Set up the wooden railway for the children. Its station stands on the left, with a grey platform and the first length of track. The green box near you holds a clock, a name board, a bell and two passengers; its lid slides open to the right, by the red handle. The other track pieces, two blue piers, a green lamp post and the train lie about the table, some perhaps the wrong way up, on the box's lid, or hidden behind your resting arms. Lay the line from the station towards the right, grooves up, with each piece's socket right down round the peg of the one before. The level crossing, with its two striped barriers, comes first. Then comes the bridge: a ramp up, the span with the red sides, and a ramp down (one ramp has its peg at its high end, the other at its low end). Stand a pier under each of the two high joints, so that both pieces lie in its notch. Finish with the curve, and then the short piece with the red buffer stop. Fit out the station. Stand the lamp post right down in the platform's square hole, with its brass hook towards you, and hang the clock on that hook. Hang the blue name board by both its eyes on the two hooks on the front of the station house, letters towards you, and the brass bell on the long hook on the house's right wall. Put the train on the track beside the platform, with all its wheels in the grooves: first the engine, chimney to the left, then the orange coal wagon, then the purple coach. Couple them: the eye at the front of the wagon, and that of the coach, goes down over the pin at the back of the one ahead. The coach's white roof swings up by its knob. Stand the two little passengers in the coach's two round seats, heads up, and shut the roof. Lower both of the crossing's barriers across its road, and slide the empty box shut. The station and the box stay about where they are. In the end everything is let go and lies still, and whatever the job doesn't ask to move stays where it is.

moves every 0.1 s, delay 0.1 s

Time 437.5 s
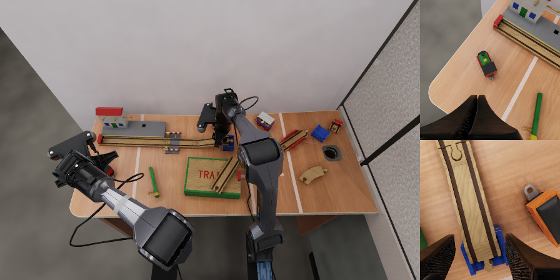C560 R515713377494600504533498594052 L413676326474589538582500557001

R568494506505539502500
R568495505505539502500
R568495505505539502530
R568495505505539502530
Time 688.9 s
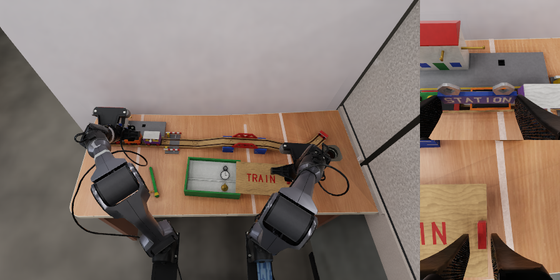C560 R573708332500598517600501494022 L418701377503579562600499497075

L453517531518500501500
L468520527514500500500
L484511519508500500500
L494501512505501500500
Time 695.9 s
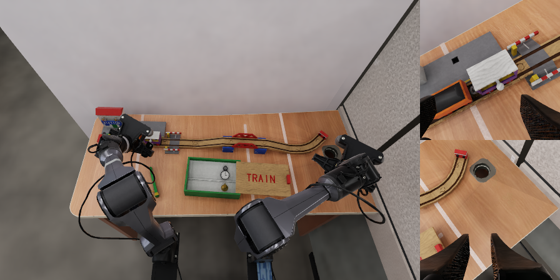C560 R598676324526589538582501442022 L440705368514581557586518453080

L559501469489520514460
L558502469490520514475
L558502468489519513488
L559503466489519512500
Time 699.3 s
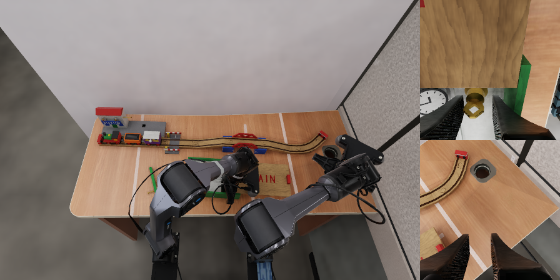C560 R598675324526589538582501442022 L515722329478597500496499400029

L502502503
L502502503
L502502503
L501501502501499498495
L501501501501499499495
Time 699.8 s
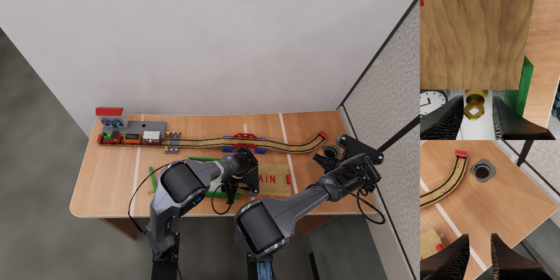C560 R598675324526589538582501442022 L515722329478598500497500400028

L500500500500500499494
L500500500500500500494
L500500500500500500494
L500499500500500500494
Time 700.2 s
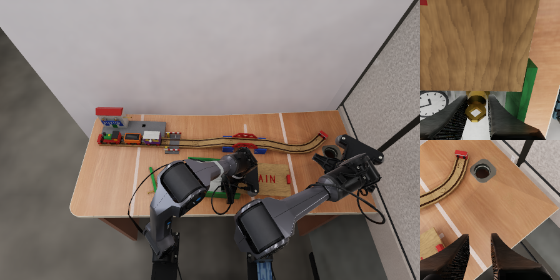C560 R598675324526589538582501442022 L515723329479598501497500400020

L500499500500500500494
L500499500500500500495
L501500500500500500495
L501500500500500500507
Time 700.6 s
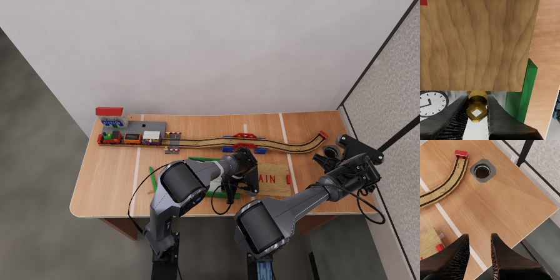C560 R598675324526589538582501442022 L515723329479598501497500400019

L501499500
hold
hold
L500482501501501498500
L499465502502501497500
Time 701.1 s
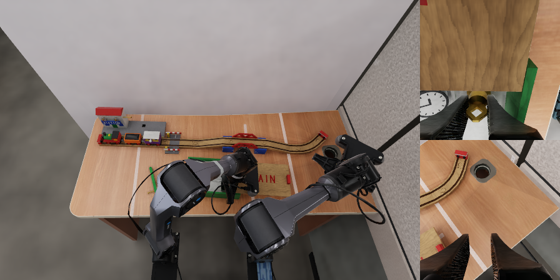C560 R598675324526589538582501442022 L515722329479598501497500400019

L488449509505501496500
L476443516508501496500
L463449525510501497500
L455457531511502497500
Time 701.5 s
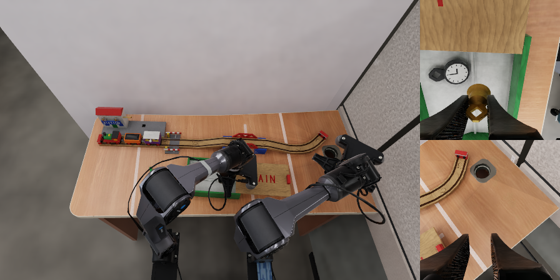C560 R598675324526589538582501442022 L512708334485599508498507400019

L449470536509502499500
L445481538508501501500
L444491539506501503500
L445495540506501503500
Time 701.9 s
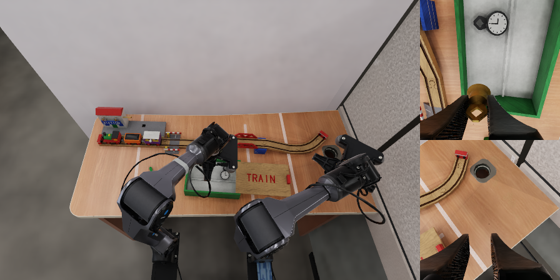C560 R598675324526589538582501442022 L495699346486598517499517401019

L446496541506502502500
L447497542507502502500
L447497544507502502500
L447498545506501503500
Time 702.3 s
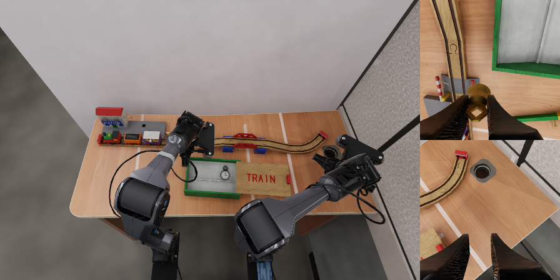C560 R598675324526589538582501442022 L477698359485596522499523403019

L447497545506501503500
L447497545506502503500
L447498544506502503500
L447498544506501502500
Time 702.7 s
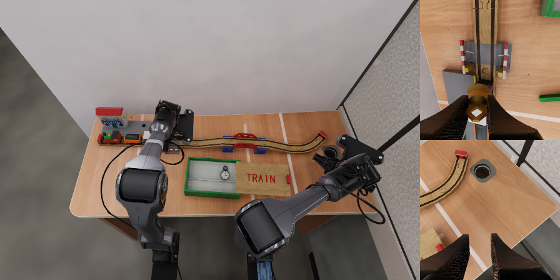C560 R598675324526589538582501442022 L459698373482594528499528404019

L449503543506501501500
L450507544507501501500
L452516542508501501500
L454523541508501500500
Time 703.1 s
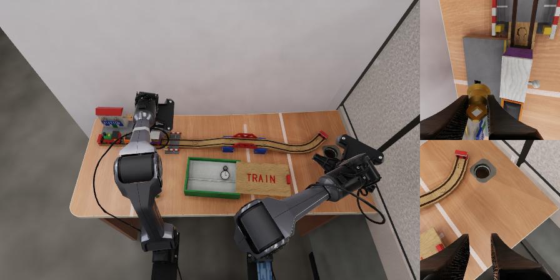C560 R598675324526589538582501442022 L441700387480592534498534406019

L460523531506501500500
L466520523505501500500
L480510513504501500500
L491502508503501500500
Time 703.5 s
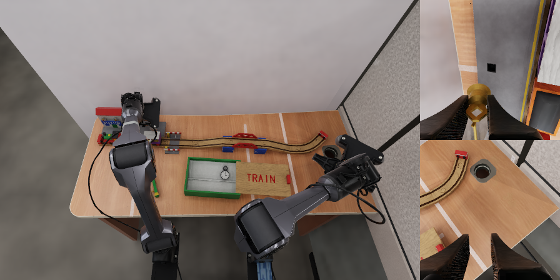C560 R598675324526589538582501442022 L428709395480590538498538408019

L498497505
L501496505
L501496504
L501497504
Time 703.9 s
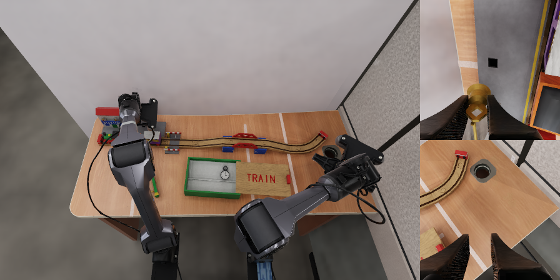C560 R598675324526589538582501442022 L426710396480590539498539408019

L501498503
L501498502
hold
hold
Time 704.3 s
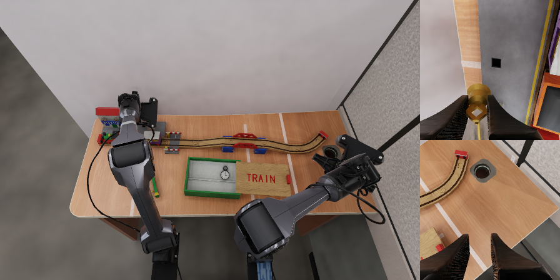C560 R598675324526589538582501442022 L426709397480590540498540409019

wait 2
L498501501500499500500
L496502501501498501500
L494502501
L492503500
L493503499
L495503499
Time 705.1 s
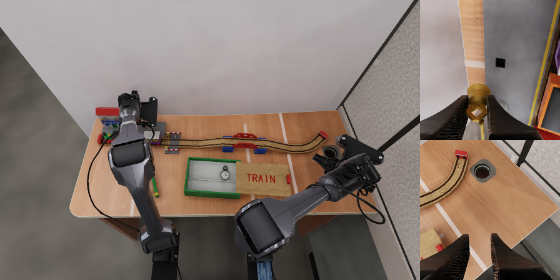C560 R598675324526589538582501442022 L426709398480589541499542409019

L496502498
L496501498
L496501498
L496501498
L497501498
L498501499
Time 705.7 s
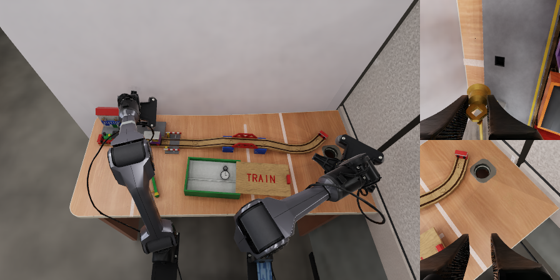C560 R598675324526589538582501442022 L425710398480589541499542409019

hold
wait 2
L499501498
L498501498
L499501498
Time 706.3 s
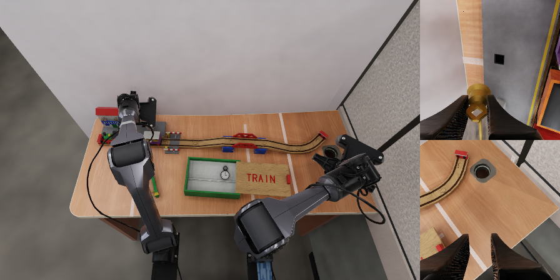C560 R598675324526589538582501442022 L424710398479589541499542409019

hold
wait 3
L499500499
L497500500
L495500500
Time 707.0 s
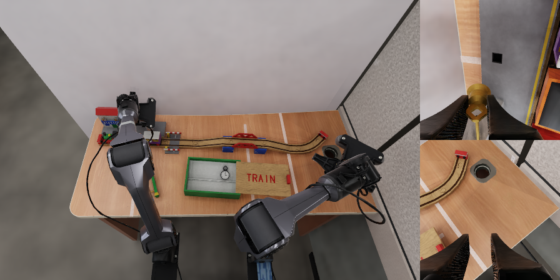C560 R598675324526589538582501442022 L424710397479589540499541409019

L495499500
L495499501
L495499502
L493499502
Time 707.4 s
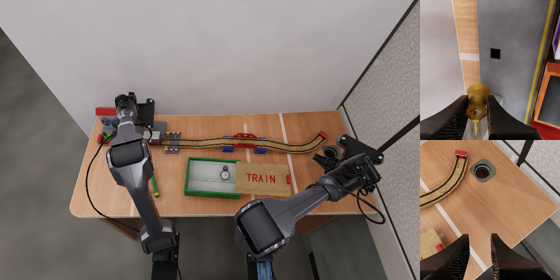C560 R598675324526589538582501442022 L423710397479589540498541409019

L492500501
L492502501
L494502501
L496501502
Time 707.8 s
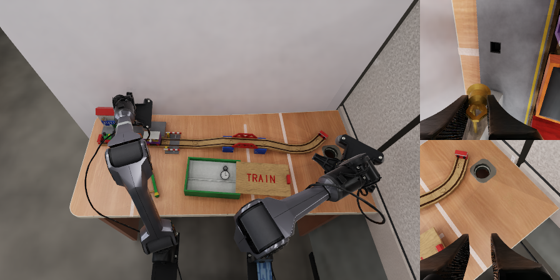C560 R598675324526589538582501442022 L420710397479589540499541409019

L498500502
hold
hold
hold
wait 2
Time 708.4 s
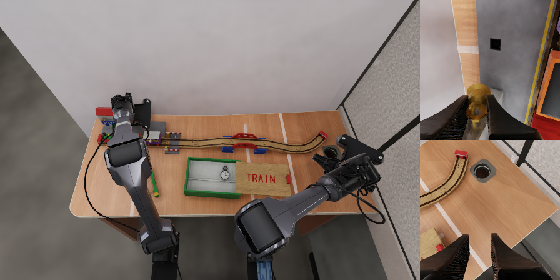C560 R598675324526589538582501442022 L419711397479589540499541409019

hold
hold
hold
hold
L500500500500500501514
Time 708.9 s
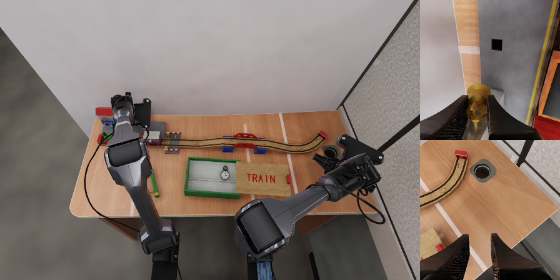C560 R598675324526589538582501442022 L419711397479589541499541409019

L500500499500500500512
L500500500500500500506
hold
hold
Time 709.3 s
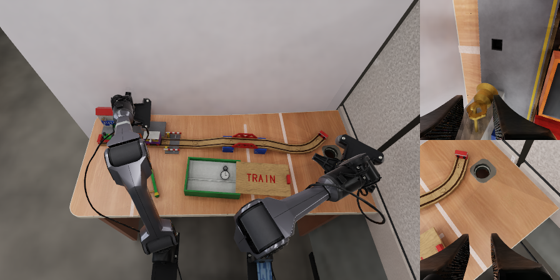C560 R598675324526589538582501442022 L419711397479589541499541409030

hold
L503490495
L505480490
L508471485
L509466481
L514480472499489495500
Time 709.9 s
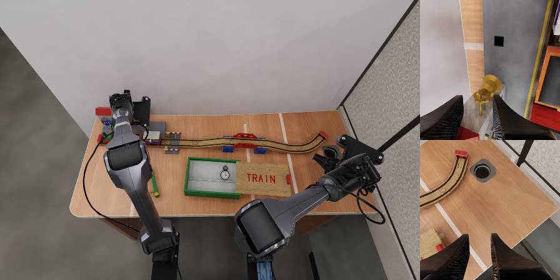C560 R598675324526589538582501442022 L420704395478588542499543410030

L518495464500479490500
L523506455500468486500
L524509451501463484500
L524508449502460483500
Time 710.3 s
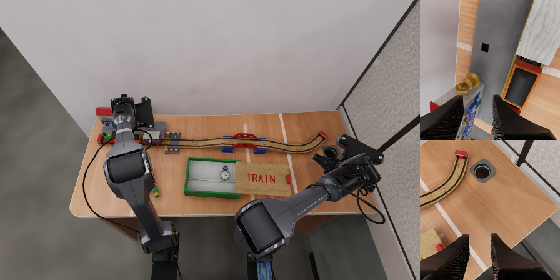C560 R598675324526589538582501442022 L425702384478590538525542413030

L524508449503459483500
L524508448503459483500
L525508448502458483500
L525508448502458483505
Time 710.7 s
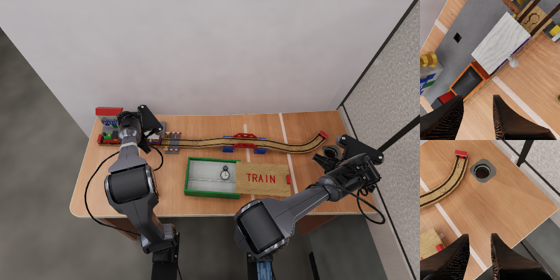C560 R598675324526589538582501442022 L433704368479593531568536437030

L525508448502459482505
L525509448503459482500
L526509449503458482500
L526510449502458482500
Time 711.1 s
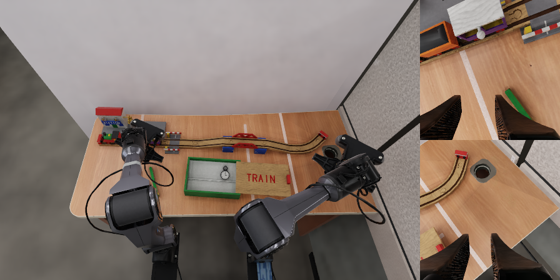C560 R598675324526589538582501442022 L440706351483595525594523476034

L526510449502458482500
L523514456502463483500
L520519463502468485500
L512515478501480491500
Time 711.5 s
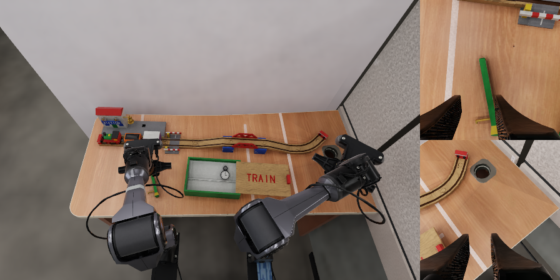C560 R598675324526589538582501442022 L448710336490597522598506519034

L506507491501489496500
L502501499502496499500
hold
hold
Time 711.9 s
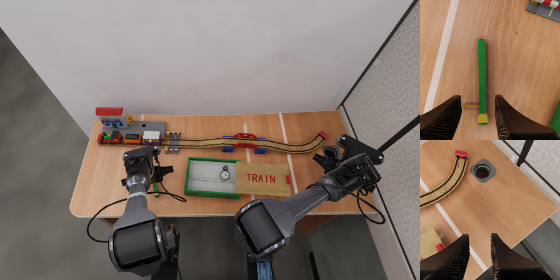C560 R598675324526589538582501442022 L450712332492597521595501532034

hold
hold
hold
hold
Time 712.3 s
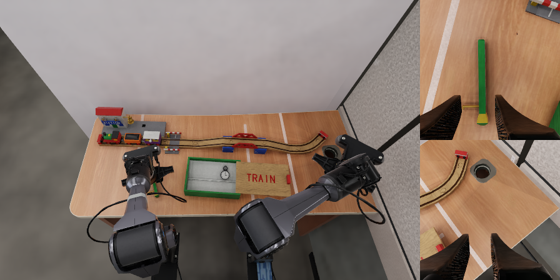C560 R598675324526589538582501442022 L450712332492597522595500533034

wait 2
L499511503
L498522506
L497532509
L497536509
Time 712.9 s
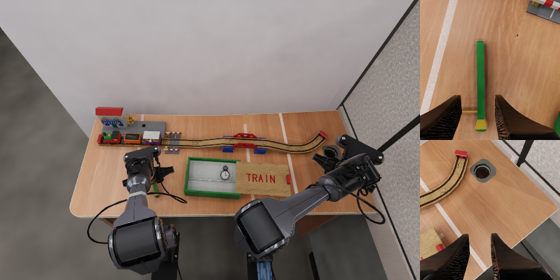C560 R598675324526589538582501442022 L450716333492597523595500533034

L498530508
L498523506
L498514503
L498508500
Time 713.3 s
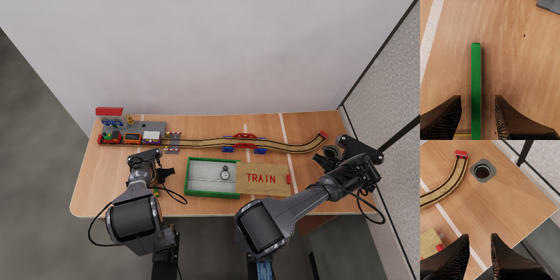C560 R598675324526589538582501442022 L449725336493597523594499534034

L499505499
L499504498
L499504498
L499504498
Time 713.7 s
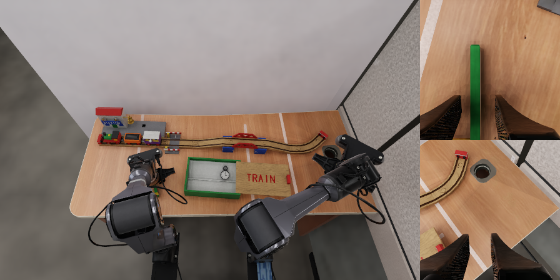C560 R598675324526589538582501442022 L449725336493597524594499534034

L500503498
hold
L500501499499500500465
L500500500500500500465
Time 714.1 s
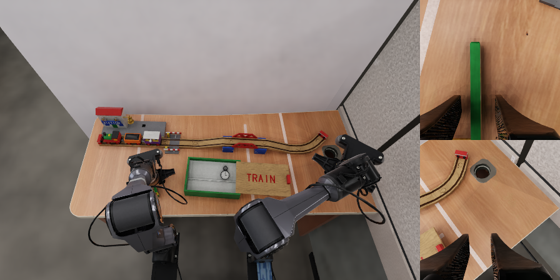C560 R598675324526589538582501442022 L449726336493597522594500533027

L500500500500500500480
L500500500500500500491
L500500500500500500491
L500500500500500500491
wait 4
R490501505506507507507 L506483504502505501491
R480501509511515515507 L512466508505510503491
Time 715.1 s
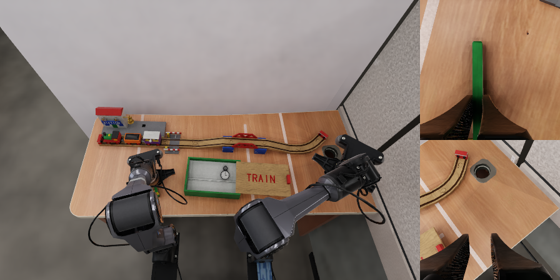C560 R597675324526588539581502442023 L449726336493597522594500533010

R469503514516522523500 L527454518511522506491
R462505516518526528500 L539451527516531509491
R459506517518527531500 L546451531519537511491
R458505518518527533500 L548451533520539511491
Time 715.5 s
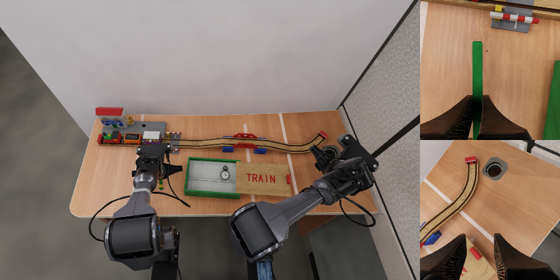C560 R589675329517585549562529427028 L458714342494593536599503510010

R459505518516526534500 L549450534521540512491
R458505519515525536500 L550448535522540512491
R458505519513524538500 L550447536523541511491
R458504518511523539500 L551446536523541511491
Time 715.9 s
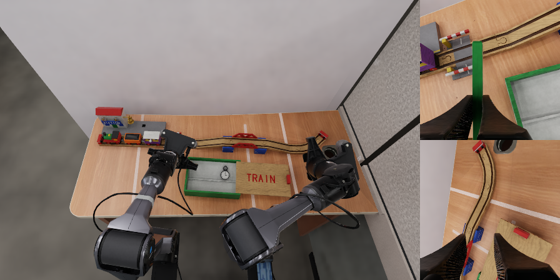C560 R576676334504579561521559422028 L474701352503584554593518468010

R459504517508521540500 L540455528530530507491
R459504517506519541500 L529466521535520501491
R459504517504518543500 L516478512541509494491
R459504516502516544500 L508482507545504491491
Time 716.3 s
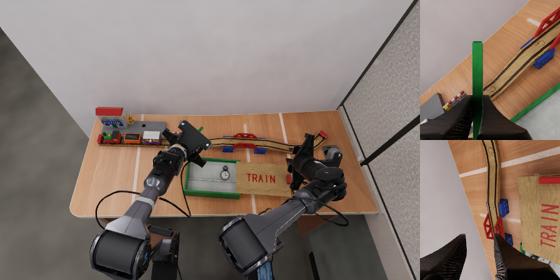C560 R564676341488570570474566429028 L485690361519564574577538448010

R459503516498515544500 L513482507541511498491
R460503515496513545500 L521479509536520510491
R461505515492512546500 L528481511531527519491
R462505514490511546500 L530485510529529524491
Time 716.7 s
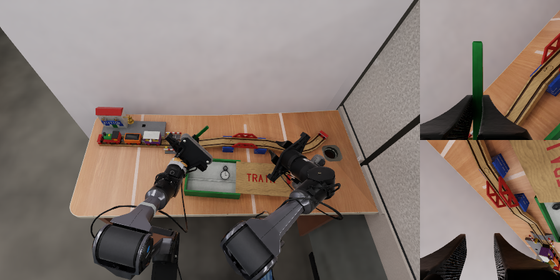C560 R552676346471560574436545438028 L490688363531531590568558456010

R462506514487509546500 L531489508528529525491
R463506514486509546500 L531489508528529526491
R462512521488506536500 L530487510528529525491
R461518528490504527500 L529487510528529525491
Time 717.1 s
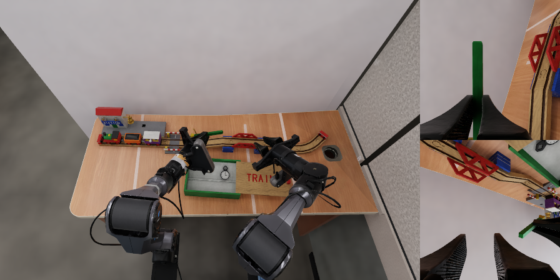C560 R541676351452550573418503444028 L500686366554519582533585459009

R475517522494503515500 L529489508528529525491
R489513512496503508500 L528490508528528526491
R497508503497502504500 L528492507528528526491
R498507500497500503500 L527492508527528526491
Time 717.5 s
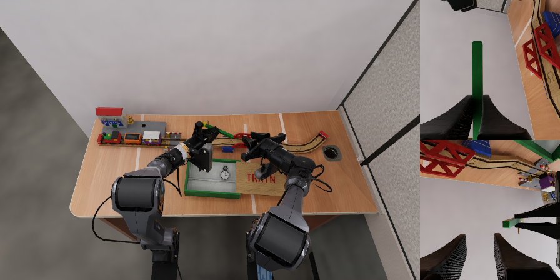C560 R533679358446544572417486446028 L509685368574516565496598481010

R498507499497500502500 L527493507527528526491
R498507499497500502500 L527494507527529526491
R498506499 L525496506525527524491
R498504499 L524497506522525522491
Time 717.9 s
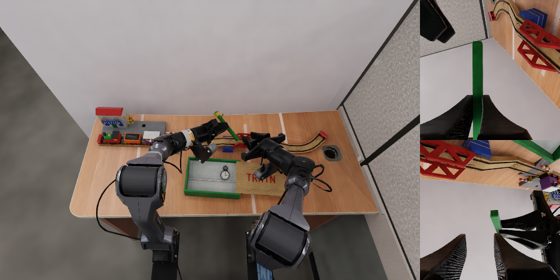C560 R533680358446545571417485446028 L518683371587523544467593516010

R499502500 L516498503515516514491
L508498502508507507491
L503498501504502503491
L502497503
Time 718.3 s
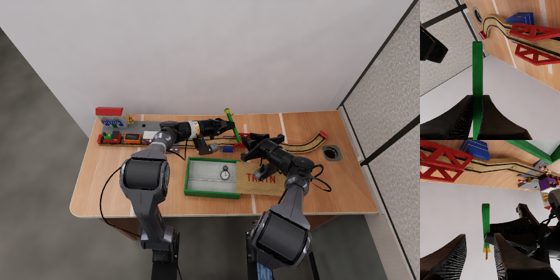C560 R533681358446545571417484447028 L522684372590531532458584535010

L502496503
L502496504
L501497503
L500498503
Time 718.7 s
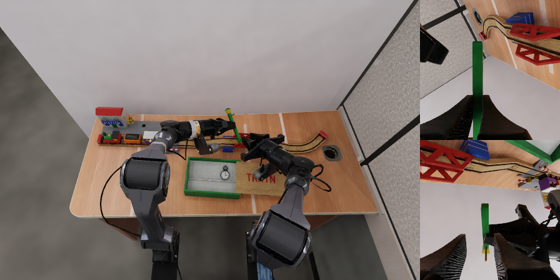C560 R533681358446545571417484447028 L523683372590531531458583537010

L500498502
L500498501
hold
hold
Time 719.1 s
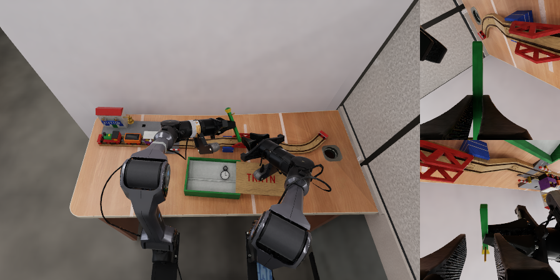C560 R533681358446545571417484447028 L523683372589532532457582537010

R493506507501500502500
R486512514501500503500
R481516521
R480517525
R485513521
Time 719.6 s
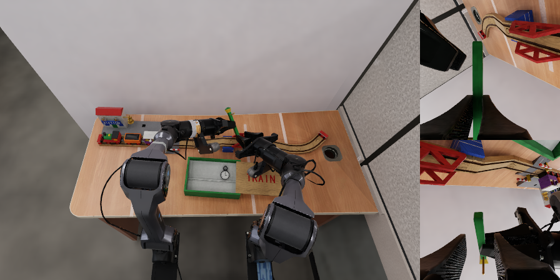C560 R528685363444544570418480447028 L523683372589531532458583537010

R489509517
R495503510
R498499506
R500496504
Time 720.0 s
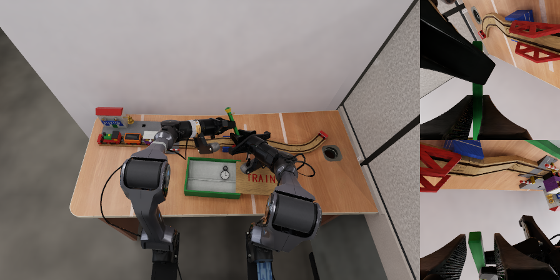C560 R524690367445544570417479448028 L523683372589531532458583537010

R500495503
R500496503
R500496503
R500497502
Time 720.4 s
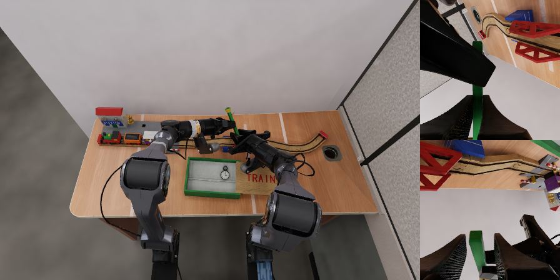C560 R524689367445544571417480448028 L523683372589531532458583537010

R500498501
R500499501501500501472
R500499500501500501472
R500499500500500501487
